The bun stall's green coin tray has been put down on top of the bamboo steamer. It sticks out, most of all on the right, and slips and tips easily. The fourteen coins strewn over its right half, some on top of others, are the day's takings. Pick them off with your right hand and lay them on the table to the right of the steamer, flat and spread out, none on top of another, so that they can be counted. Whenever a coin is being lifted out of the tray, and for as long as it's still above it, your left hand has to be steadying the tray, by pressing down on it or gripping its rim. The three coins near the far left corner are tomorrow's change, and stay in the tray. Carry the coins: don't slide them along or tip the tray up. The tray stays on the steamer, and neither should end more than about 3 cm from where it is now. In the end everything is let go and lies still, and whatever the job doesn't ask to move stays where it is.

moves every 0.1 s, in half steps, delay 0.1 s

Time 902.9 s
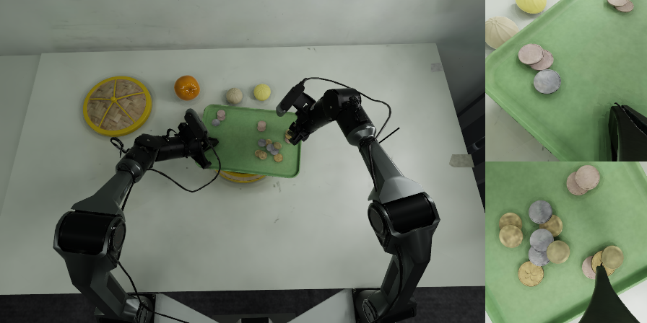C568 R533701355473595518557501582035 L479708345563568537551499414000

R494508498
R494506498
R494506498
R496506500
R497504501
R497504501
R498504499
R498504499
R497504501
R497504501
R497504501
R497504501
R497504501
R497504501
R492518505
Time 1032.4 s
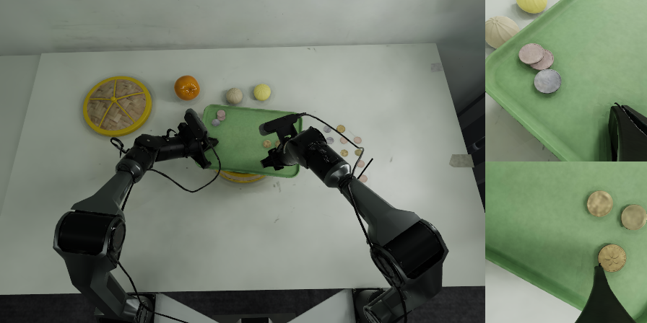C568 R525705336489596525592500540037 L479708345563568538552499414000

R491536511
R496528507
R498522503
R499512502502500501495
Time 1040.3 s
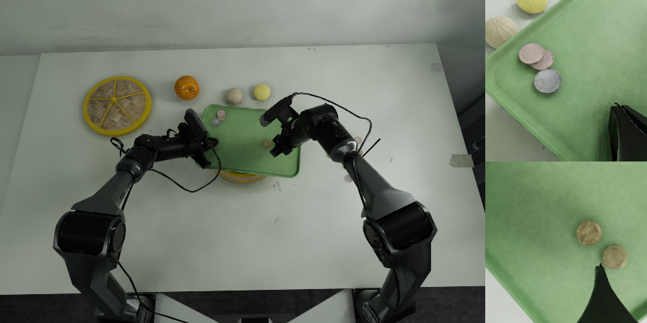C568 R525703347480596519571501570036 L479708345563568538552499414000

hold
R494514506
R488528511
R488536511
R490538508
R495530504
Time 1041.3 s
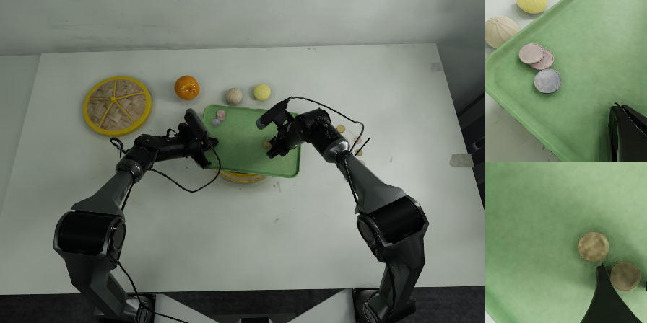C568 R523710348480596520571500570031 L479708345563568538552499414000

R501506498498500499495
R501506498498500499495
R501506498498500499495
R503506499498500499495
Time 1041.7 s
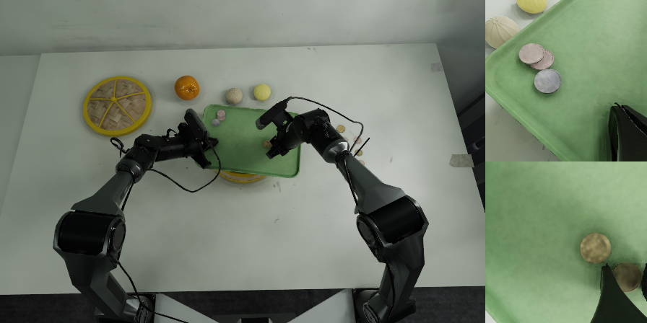C568 R523710348480596520571500570024 L479708345563568538552499414000

R503506499498500499495
R503482499500500500495
R503458499500500500495
R503438499502500501495
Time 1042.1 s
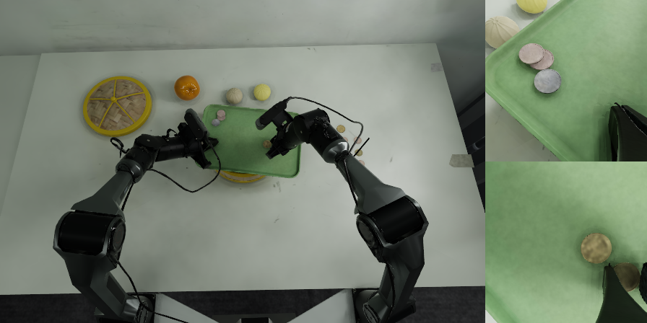C568 R523709348480596520571500570022 L479708345563568538552499414000

R503424499503500502508
R503446499
R504472498500500500500
R506494499
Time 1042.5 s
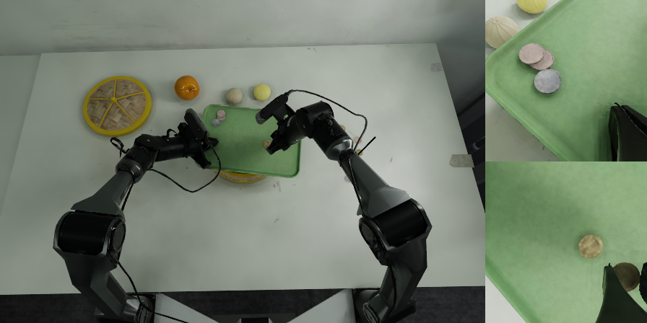C568 R523702348479596521571500571023 L479708345563568538552499414000

R506502499
R506508499498500499500
R504508498
R503506499
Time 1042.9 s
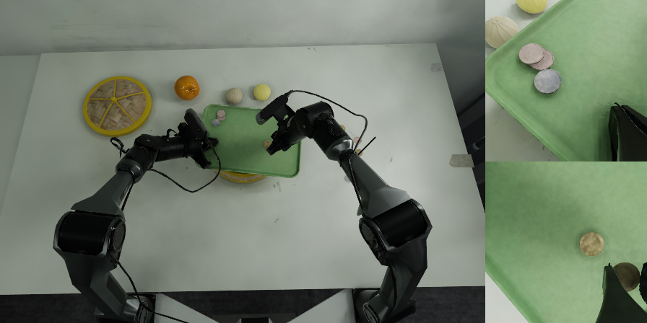C568 R523702348480596520571500571023 L479708345563568538552499414000

hold
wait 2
R527498496498506499500
R553496489498510499500
R576490485500514500500
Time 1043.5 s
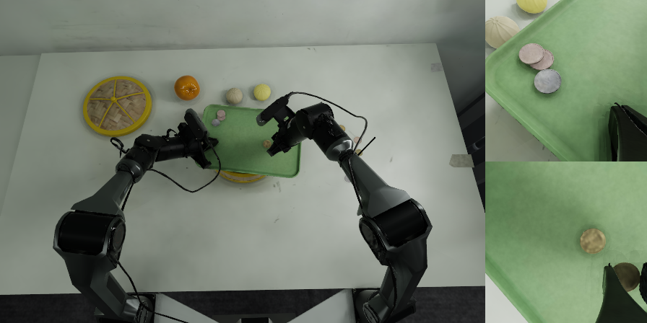C568 R526704346481597518572501570023 L479708345563568538552499414000

R587478487504516500500
R587478487506518502500
R586484484504518500500
R584498485503516502500
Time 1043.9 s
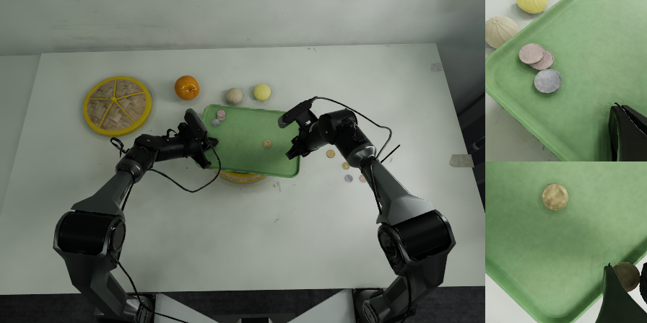C568 R540703343483596520579501561023 L479708345563568538552499414000

R584510485503516502500
R577524488503516502500
R570532488503518502500
R561542490503518502500
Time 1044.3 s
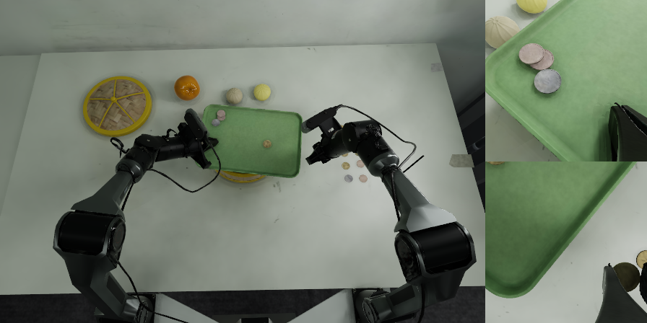C568 R554708340486597521584500554023 L479708345563568538552499414000

R558546492505516503500
R551550495505516503500
R545550496505516503500
R532548499503512502500
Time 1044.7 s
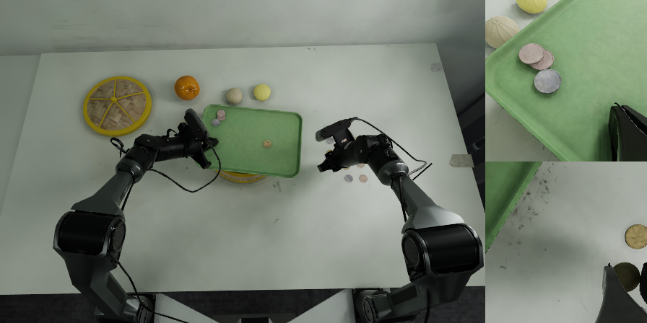C568 R563717338488596524589500546023 L479708345563568538552499414000

R521552501503506502500
R511546502
R505538503
R502520504502502501514
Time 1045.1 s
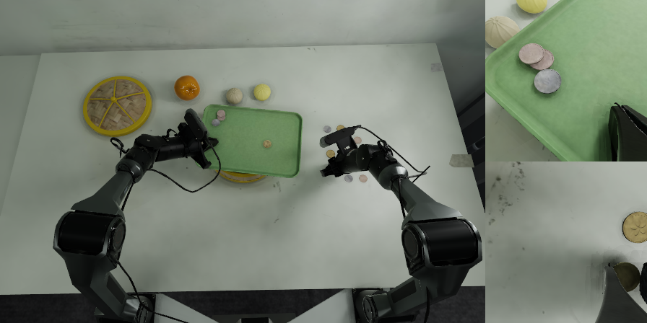C568 R566725338488596525590500544023 L479708345563568538552499414000

R503510502500502500513
R503502502499502502506
hold
hold
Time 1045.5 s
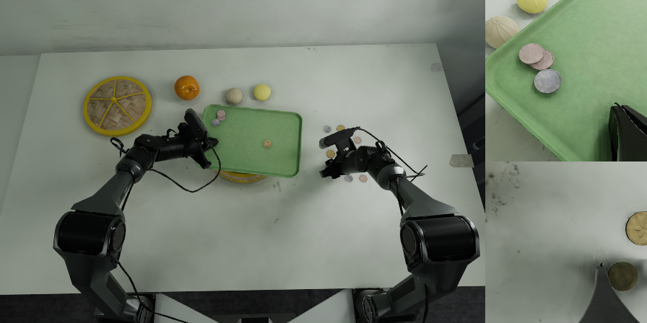C568 R566727338488596525590500544035 L479708345563568538552499414000

hold
R500466500
R498432499
R477396502
R460374507
R438382508
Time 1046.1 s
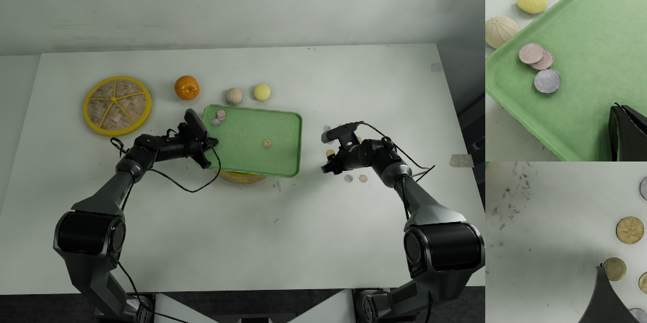C568 R563714339487596525590501543035 L479708345563568538552499414000

R425396506
R421422504
R423440505501502498500
R422460507
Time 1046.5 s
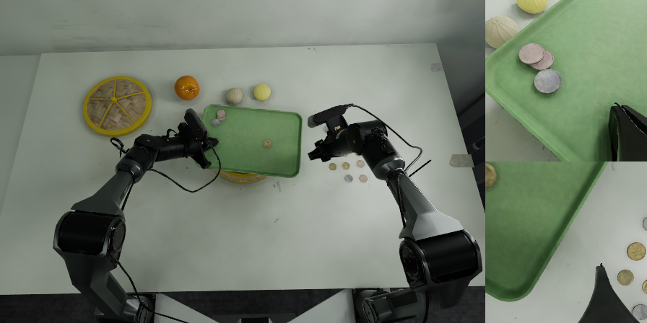C568 R550699342487596526590501543035 L479708345563568538552499414000

R420476510498504499500
R419486512
R417490511
R417492511
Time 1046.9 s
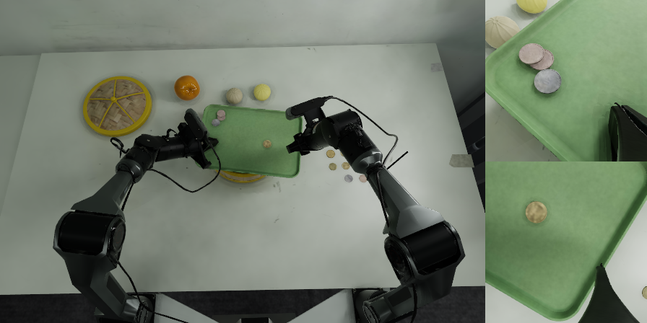C568 R537697344487596526591501542035 L479708345563568538552499414000

R420492510
R446492506
R453496506
R456498505
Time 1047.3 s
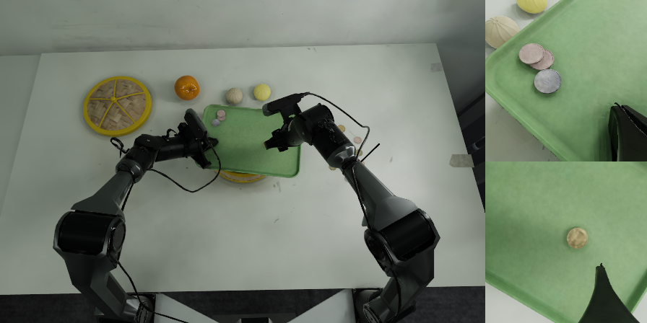C568 R525696346487596525591501542035 L479708345563568538552499414000

R463498505
R469508499
R477514499
R481516500
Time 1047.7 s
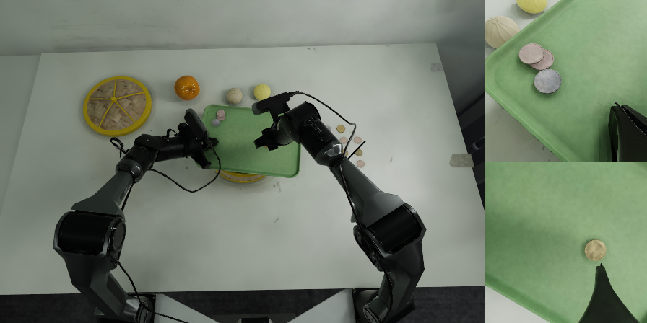C568 R520698347488596524591501542035 L479708345563568538552499414000

R483514501
R488506504
R491506503
R492510502
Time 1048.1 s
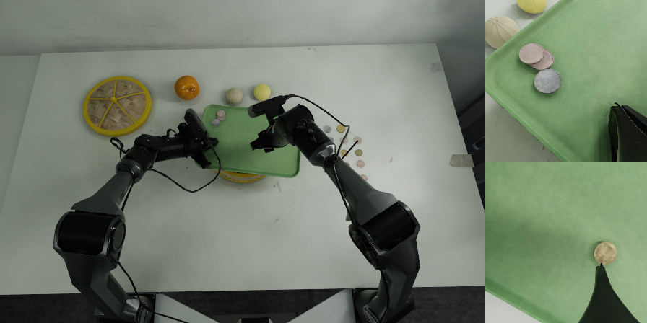C568 R518700347488596524591501541035 L479708345563568538552499414000

R493514500
R494516498
R497512498
R497506498
